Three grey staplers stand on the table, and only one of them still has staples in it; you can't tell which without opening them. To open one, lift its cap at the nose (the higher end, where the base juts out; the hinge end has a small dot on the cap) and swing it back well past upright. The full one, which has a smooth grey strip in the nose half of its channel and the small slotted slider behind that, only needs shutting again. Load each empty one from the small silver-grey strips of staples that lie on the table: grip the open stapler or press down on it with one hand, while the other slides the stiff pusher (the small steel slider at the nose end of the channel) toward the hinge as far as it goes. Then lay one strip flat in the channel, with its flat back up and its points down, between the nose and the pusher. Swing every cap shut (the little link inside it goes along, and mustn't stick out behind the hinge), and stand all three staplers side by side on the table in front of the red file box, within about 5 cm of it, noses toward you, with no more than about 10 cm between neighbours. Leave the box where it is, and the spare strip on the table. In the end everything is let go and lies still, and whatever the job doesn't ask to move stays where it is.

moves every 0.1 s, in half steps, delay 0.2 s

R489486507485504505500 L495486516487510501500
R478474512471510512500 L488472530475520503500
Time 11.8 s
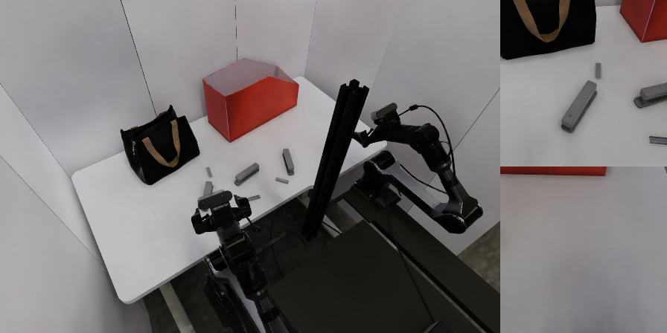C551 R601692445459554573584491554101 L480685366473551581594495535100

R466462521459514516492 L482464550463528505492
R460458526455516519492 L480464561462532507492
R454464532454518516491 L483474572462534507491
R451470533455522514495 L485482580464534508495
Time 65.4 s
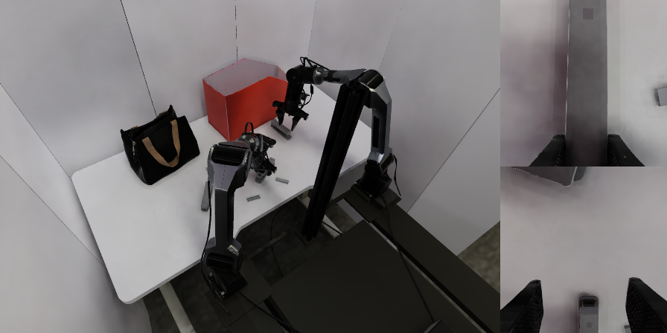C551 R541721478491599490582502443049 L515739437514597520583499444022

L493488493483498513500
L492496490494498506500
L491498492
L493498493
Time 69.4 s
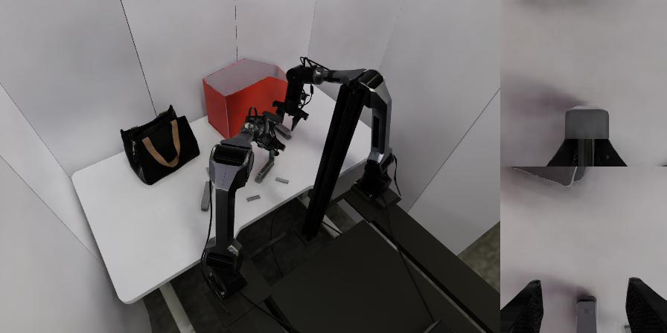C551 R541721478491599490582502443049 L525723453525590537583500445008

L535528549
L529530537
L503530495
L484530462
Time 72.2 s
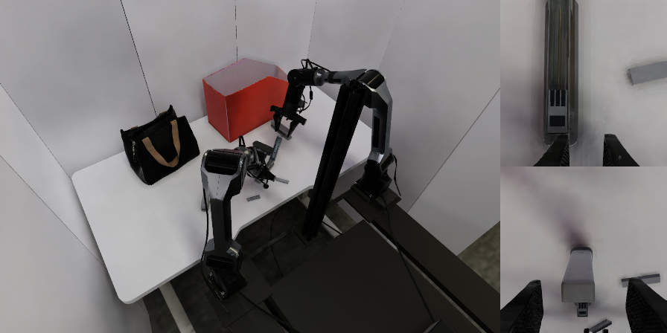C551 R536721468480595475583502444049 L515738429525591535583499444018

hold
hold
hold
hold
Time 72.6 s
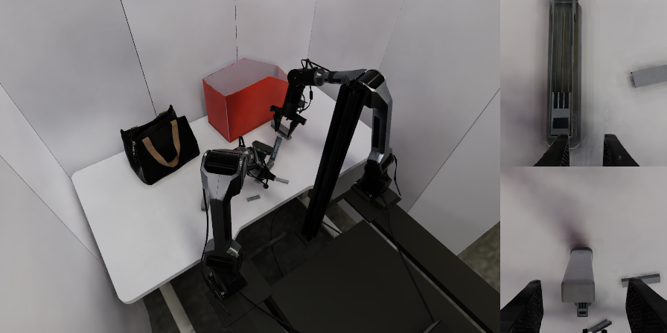C551 R536721468480595475583502444049 L515738430525590536583499445018

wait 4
R493510493
R489518488
R485522486
R483524489501500498500
R483522494500500496500
R483520496
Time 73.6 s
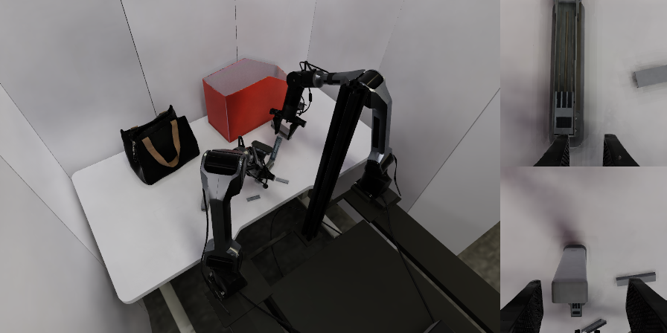C551 R536722466482595473583500445049 L515738430524590536584500445018

R486516500
R483512504503502499500
R483510504
R485510505
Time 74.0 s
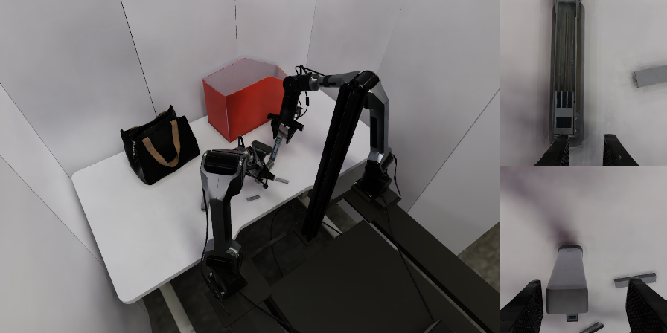C551 R535726463485594471584497446049 L515738430524590536584500445018

R486506508504502500468
R489502510504502500468
R491500511504502500481
R491500511504502500494
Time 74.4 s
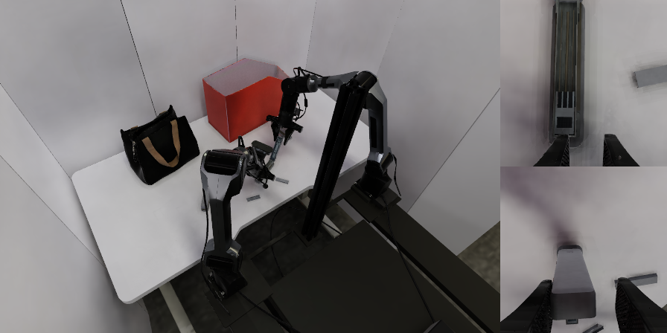C551 R534727463486594471584496446031 L515738430524590536584500445018

R492500509504502500494
R493500507504502500494
R496500507503500502505
R497500505
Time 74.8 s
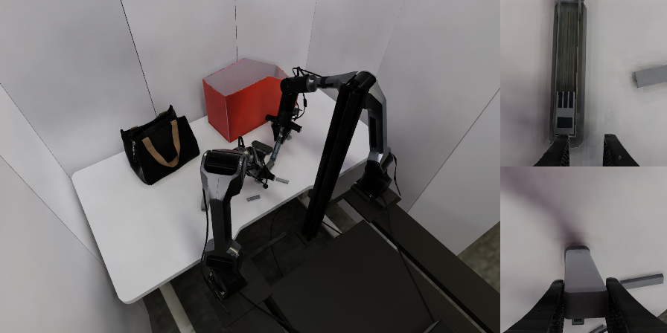C551 R533727463485595471584497445024 L515738430524590536584500445018

hold
hold
hold
hold
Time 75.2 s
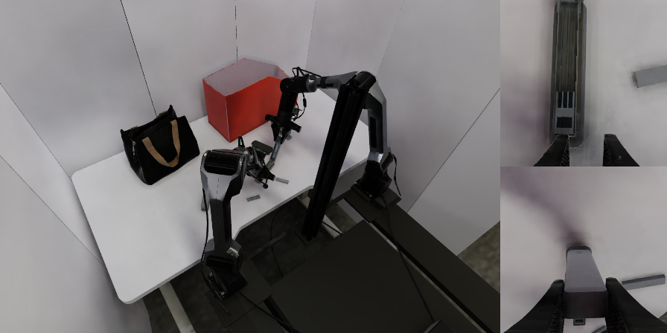C551 R533727463485595472584497445023 L515738430524590536584500445018

L504506505
L507512511
L509516515
L512520519501502498500
L510522514
L508522510
L506524506
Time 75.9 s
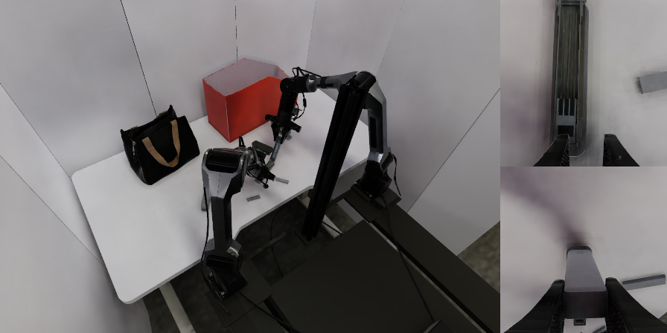C551 R533727463485595472584497445023 L515739431524590536584499445018

L502526504
L502522501
L501518498
L500518496
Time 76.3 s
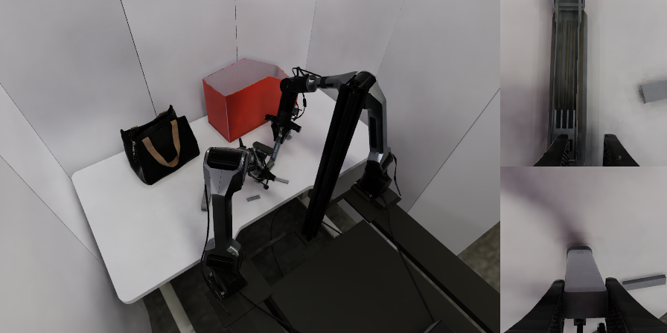C551 R533727463485595472584497445023 L516742433526589538583499445018

L500516493
L502516494
L502516497
L508514503
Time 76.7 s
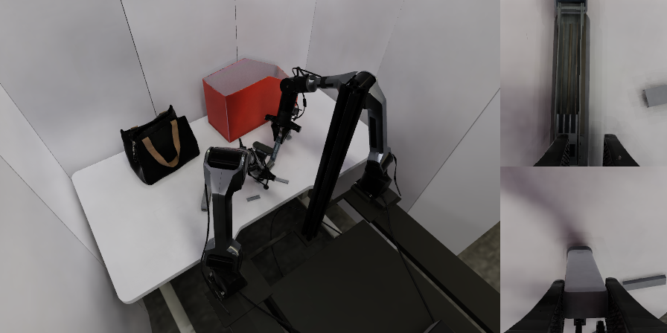C551 R533727464485595472584497445023 L516742434526589539583500445018

L510514506
L516514515
L522514521
L525514528
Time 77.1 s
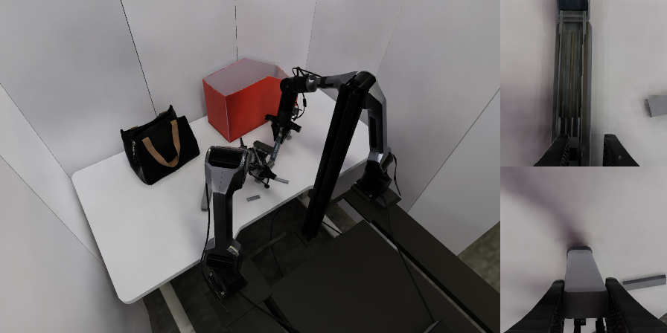C551 R533727464485595472584497445023 L517742435526588539584500445018

L527516532
L529516533
L531516534493500503500
L527516532493500503500
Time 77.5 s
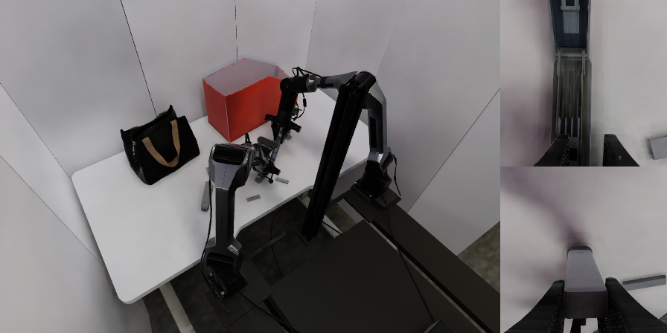C551 R533727464485595472584497445023 L521743441526588539584500445018

L525518528493500503500
L515516514493502503500
L510516504
R502502494 L510500499
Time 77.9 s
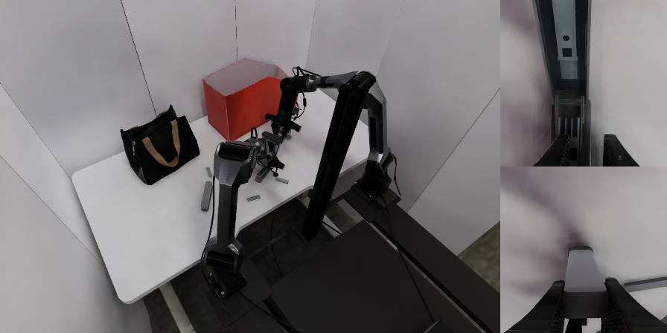C551 R533727465484595473584498445023 L525743448525589539584500445018

R502502494 L512484500
R500502493 L506474494
R502502494 L503462488
R502502494 L490456475
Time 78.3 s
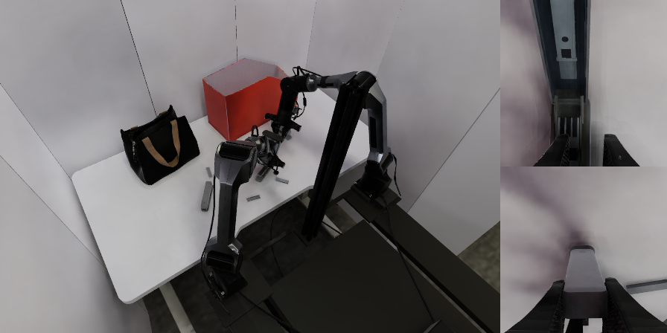C551 R532727465484595474584499445023 L525743448524590537584500445018

R502502497 L482454465
R502502497 L478460464
L479468473
L482472479
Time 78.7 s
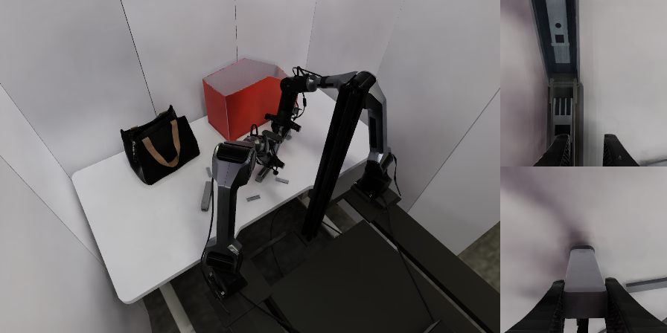C551 R532727465484595473584499445023 L524740445524590535583499445018

L486476481
L488478485
L489478491506500499500
L490476494507498497500
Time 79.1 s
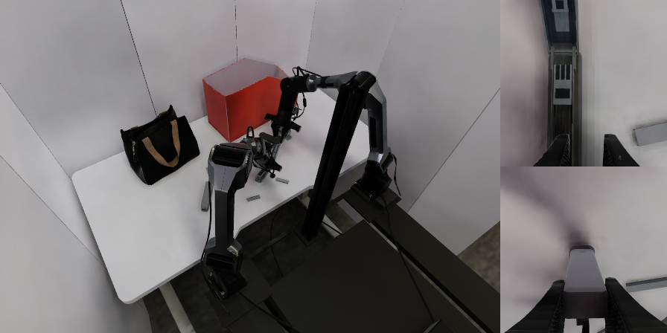C551 R532727464484595473584499445023 L521738439524591534583499444018

L489476495508498498500
L489476495508498498500
L491478499508500498500
L495480504506500499500
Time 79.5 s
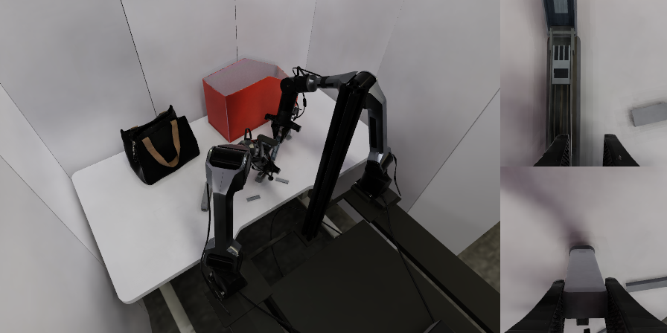C551 R532727464484595473584499445023 L519737436524591534583498445018

L499480509506500499500
L499480509506498499500
L499480509506498499500
L499480509506500499500
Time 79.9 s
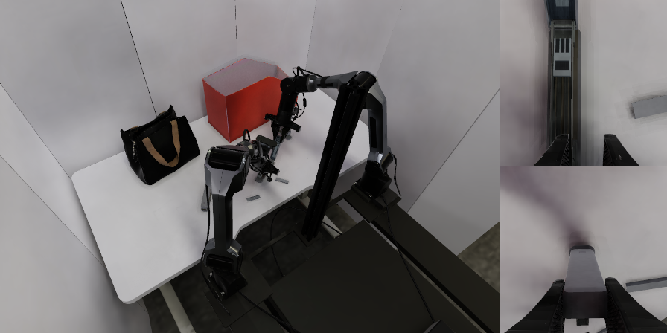C551 R532727464484595473584499445023 L518737435524591534583499444018

L500482507
L500488507
L500492504
L501496503
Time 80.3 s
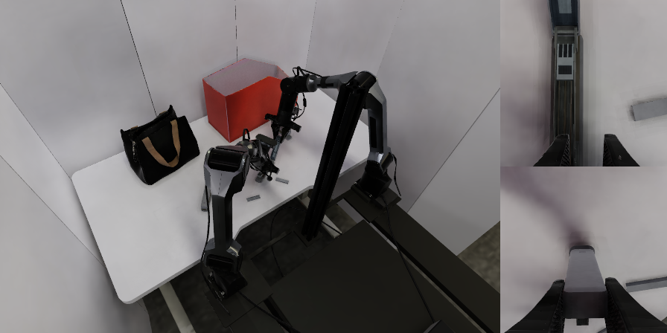C551 R532727464484595473584499445023 L518735436525590536583499445018

hold
hold
hold
hold
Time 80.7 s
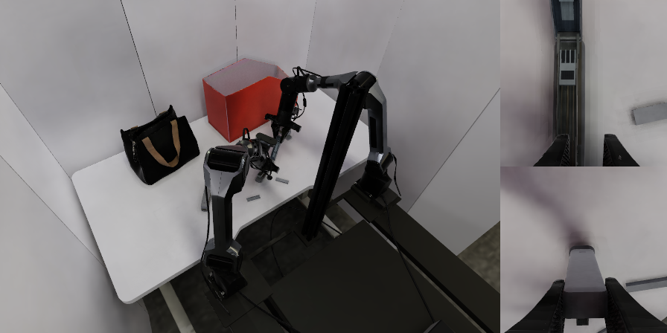C551 R532727464484595473584499445023 L518735436525590537583500445018

L507502497499514509505
L512504496498528515505
L519506493496542521500
L524512489494548525500
L523516486491550525500
L523518486491550522500
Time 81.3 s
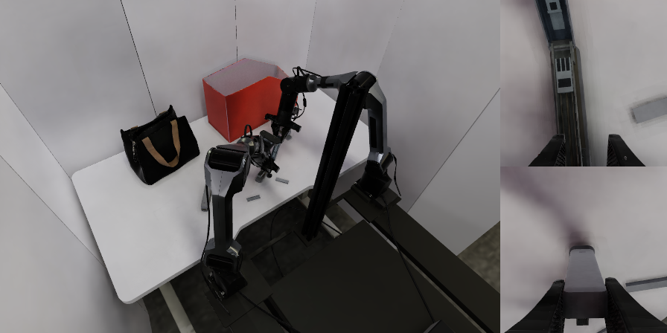C551 R532727464484595473584499445023 L520733437523591534575505434023

L523518486491550522500
L524518484492550521500
L524518484490550520500
L524518484490550520500
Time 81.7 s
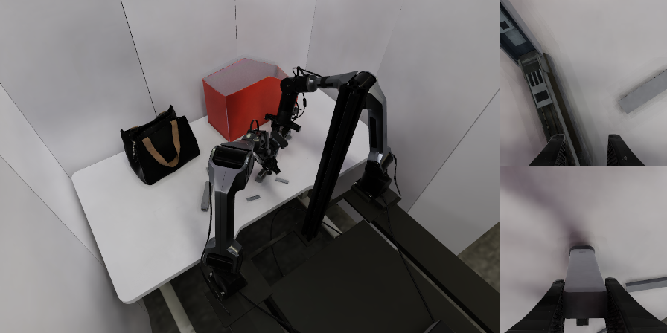C551 R532727464484595473584499445023 L523734436520595525554511417023

L523518486488552519500
L521518485488552519500
L521518485488552516500
L522518483486552515500
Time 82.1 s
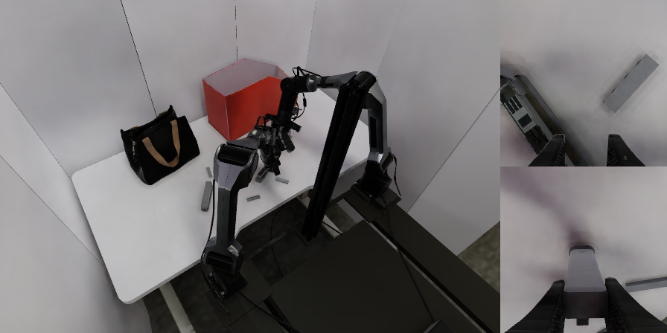C551 R532727464484595473584499445023 L526735436517597518532512406023

L522520483487552513500
L521520482485554512500
L519522481485554512500
L519522481486554510500
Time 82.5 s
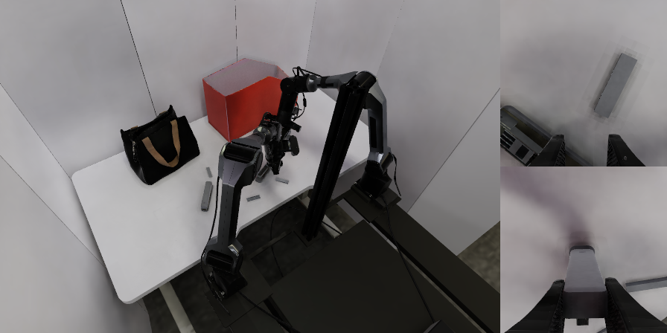C551 R532727464484595473584499445023 L529736435514599508502508400023

L518528483487542509505
L514530485490530505505
L511532486491518504500
L509530486493514503500
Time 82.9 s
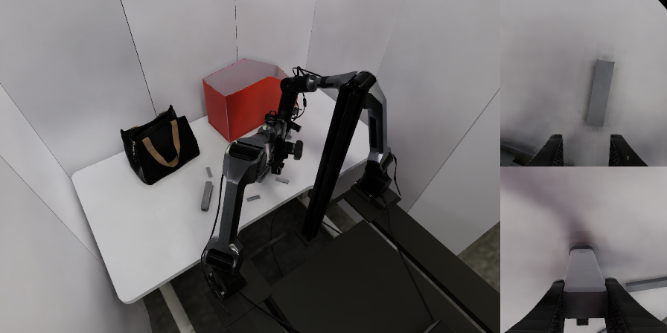C551 R532727464484595473584499445023 L531738434511599500476503403026

L511528486493514503500
L513528487493514503500
L512526489493512503500
L508520488494508501500
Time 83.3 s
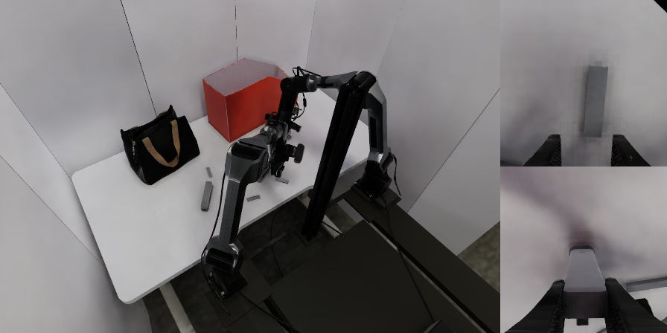C551 R532727464484595473584499445023 L532741434510600498470501405027

L505516489494506501500
L505512489496504502500
L505512489494504501500
L505512489494502501500
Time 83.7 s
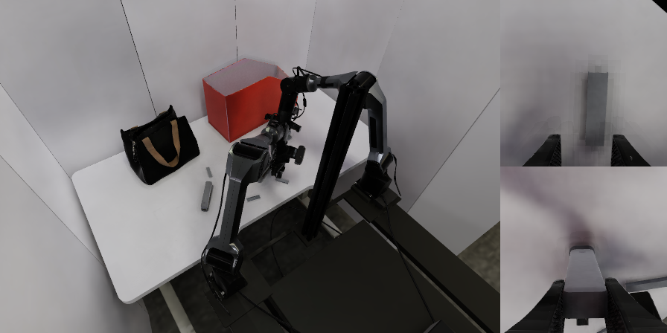C551 R532727464484595473584499445023 L533742434509600497467500406027

L505512489
L505510489
L503506492
L502504494
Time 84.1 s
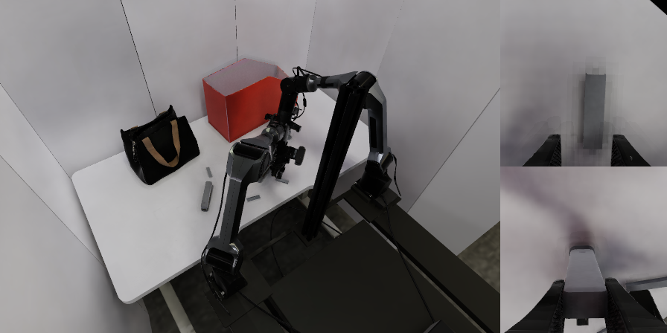C551 R532727464484595473584499445023 L533743433509600496466499406027

L500502496
hold
L502508497
L503512495500502500500
L503514495
L504516498
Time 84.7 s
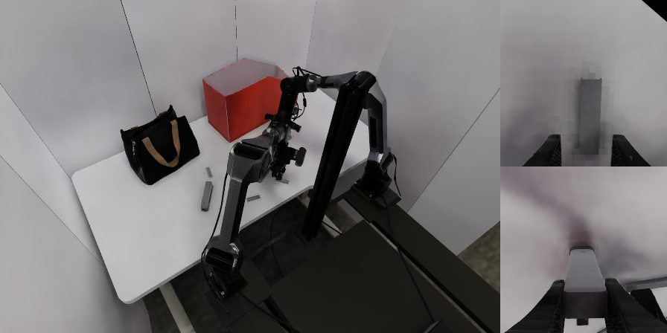C551 R532727464484595473584499445023 L533744432508600495466498406027

L504518500
L506516502
L506516502503502499500
L506516502
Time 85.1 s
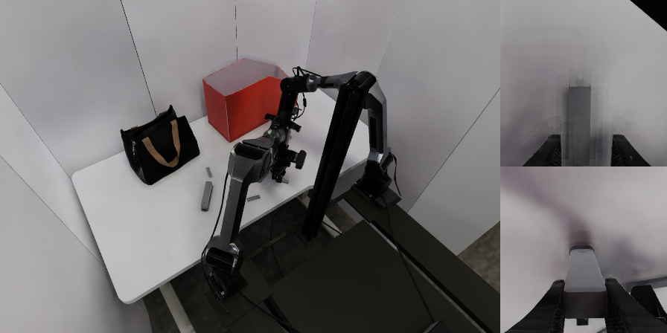C551 R532727464484595473584499445023 L533746431508599493465496406027

L505514503
L504514505
L504512505
L501512506
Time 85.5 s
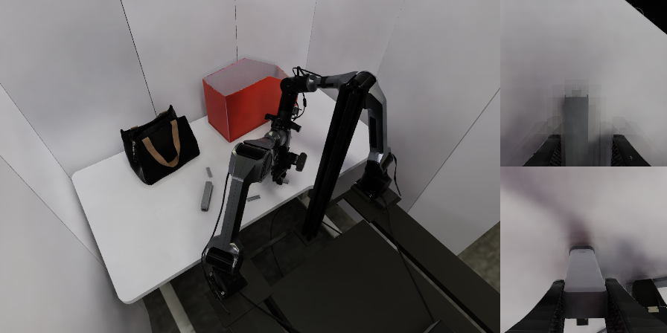C551 R532727464484595473584499445023 L534748430507599493464496407027

L501512506
L501514506
L500500500500500500500
hold
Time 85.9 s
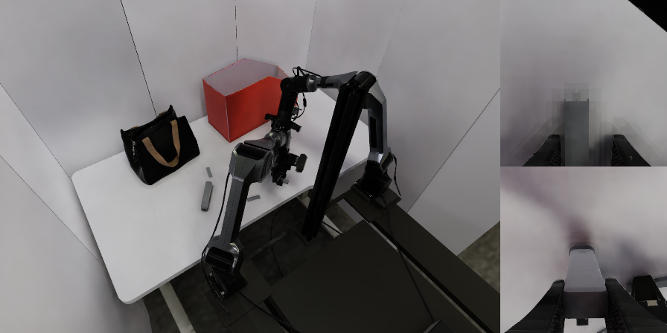C551 R532727464484595473584499445023 L534750430507599493464496407027

hold
hold
L501496503
L501492503
L501492503
L501494503
L501494503
L501494503
L501494503
L501494503
L501496503
L500496500
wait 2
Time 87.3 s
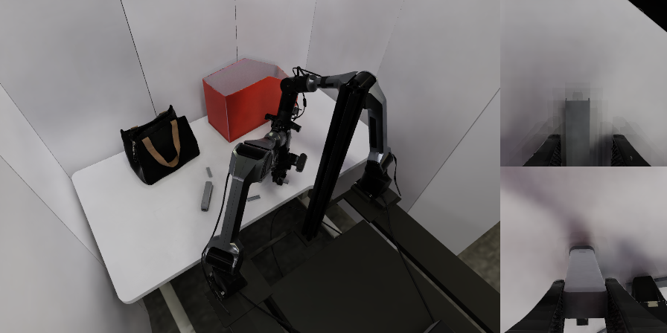C551 R532727464484595473584499445023 L534749430507599493464496407027

hold
L500500500500500500481
L500500500500500500482
L500500500500500500491
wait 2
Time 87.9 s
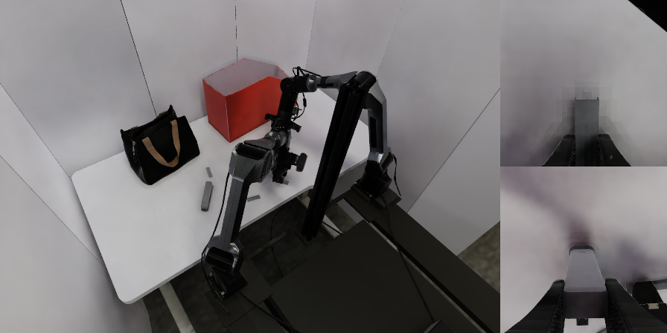C551 R532727464484595473584499445023 L534749430507599493464496407011

hold
L500490500
L500480500
L500462500
L500448500
L501458503
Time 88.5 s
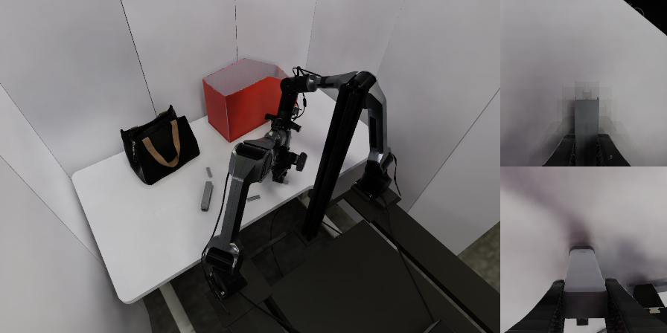C551 R532727464484595473584499445023 L534747430507599493464496407011

L501476503
L501492503
L500498500
hold
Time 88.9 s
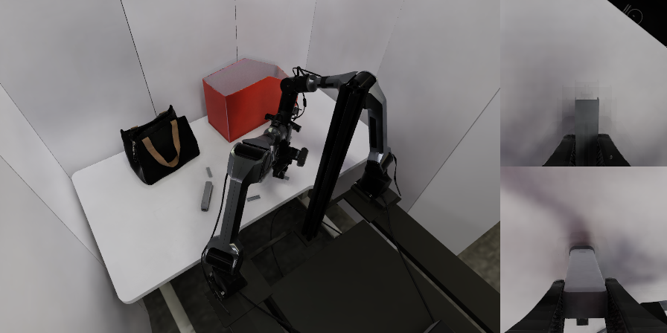C551 R532727464484595473584499445023 L534742430508599493463496407011

hold
L496480502500494500500
L492460505500490500500
L486460508497476501500
L482470510497462501500
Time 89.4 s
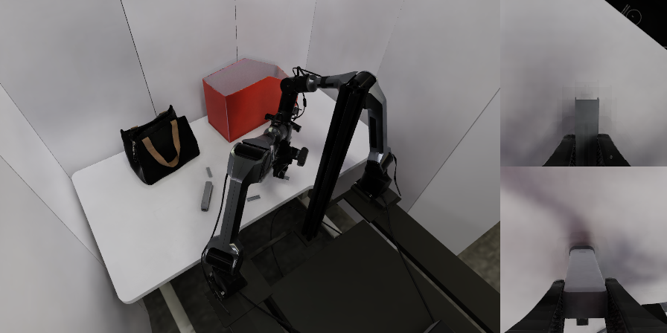C551 R532727464484595473584499445023 L534740430508599493464496407011

L475484510496454502500
L472492511494450501500
L472496511494450501500
L472498511494448501500
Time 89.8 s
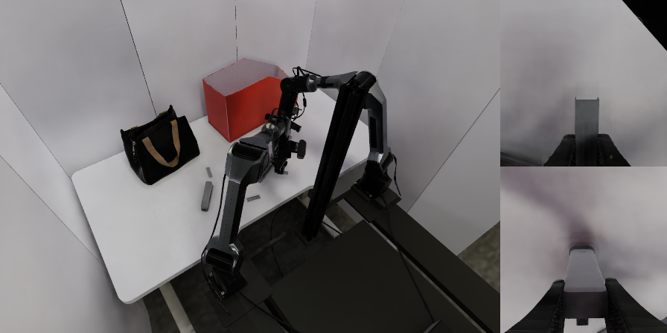C551 R532727464484595473584499445023 L532735432508599493482495402011

L474498512496448500500
L475498510496448500500
L475500510496450500500
L476502508493448500500
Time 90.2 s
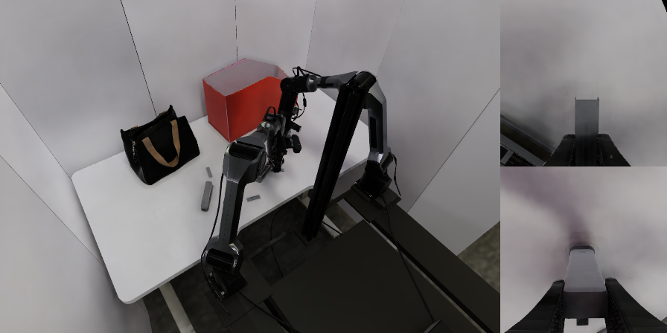C551 R532727464484595473584498445023 L529735433508599493509493401011

L474504507493448500500
L474504507493448500500
L474502507494450498500
L474502507494450498500
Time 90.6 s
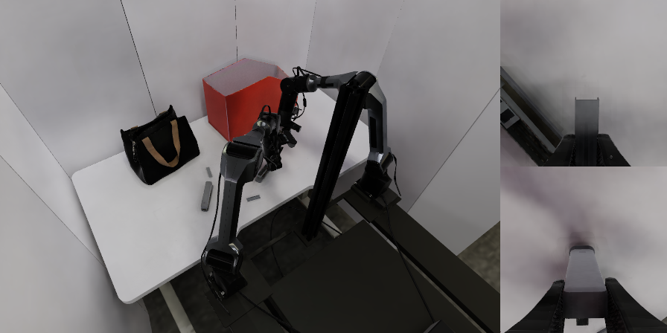C551 R532727464484595473584498445023 L525735435509599494535491407011

L474502507493448500500
L474504507493448500500
L476506508493448500500
L476508508494450498500
